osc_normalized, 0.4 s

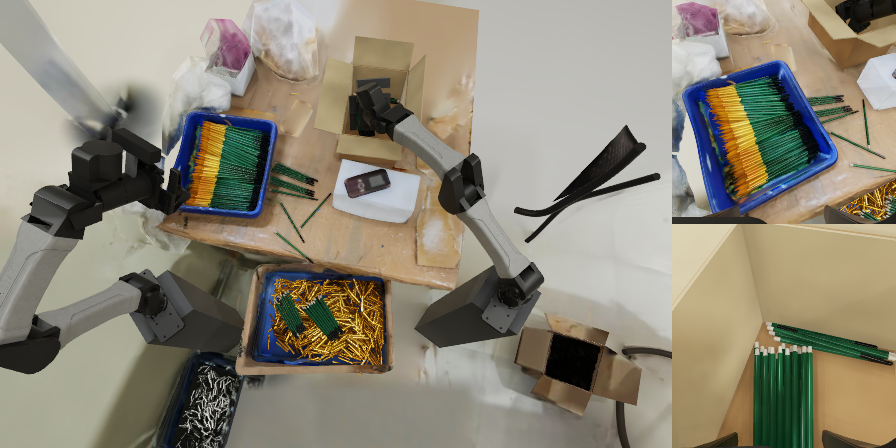R 561 -115 29, 75 11 -65, 11 -99 -4, 73. L 212 354 265, 63 -40 -66, -54 -84 0, 73. Camera -164 3 1000, 36 -1 -93, -2 -100 1

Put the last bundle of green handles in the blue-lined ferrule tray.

[-0.006, -0.004, -0.004, -0.004, -0.001, 0.000, -0.97, 0.000, 0.000, 0.000, 0.000, 0.000, 0.000, -0.99]
